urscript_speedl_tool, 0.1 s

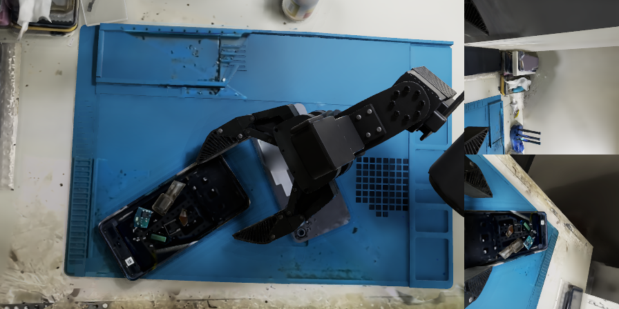R 21 699 34, -74 57 -37, -45 0 90, 88. L -227 499 -46, 12 27 95, 99 -3 -12, 108. Camera 709, 6 99 11, 100 -6 0

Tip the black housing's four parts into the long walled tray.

speedl(in_tool([-0.007, 0.019, -0.014, 0.20, -0.02, -0.19]), a=5) # right
rq_move(50) # right
speedl(in_tool([0.000, 0.000, 0.000, 0.00, 0.00, 0.00]), a=5) # left
rq_move(0) # left
